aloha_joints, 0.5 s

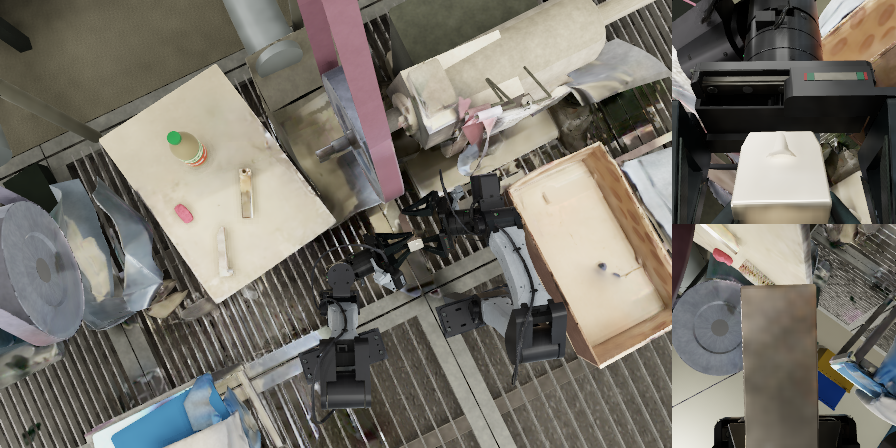R joints -10 78 43 -46 -65 57, 245 -69 155, 22 88 -42, -79 -10 -61, 97. L joints -16 84 13 73 67 36, 218 -43 186, 13 -99 1, -78 -11 -61, 27. Camera 222 127 1487, 6 -2 -100, -32 -95 0
[-0.282, 1.474, 0.232, 1.278, 1.161, 0.632, 0.27, -0.172, 1.360, 0.754, -0.811, -1.127, 1.001, 0.99]

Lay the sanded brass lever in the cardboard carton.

[-0.282, 1.474, 0.232, 1.278, 1.161, 0.631, 0.00, -0.160, 1.348, 0.746, -0.811, -1.138, 1.014, 1.00]
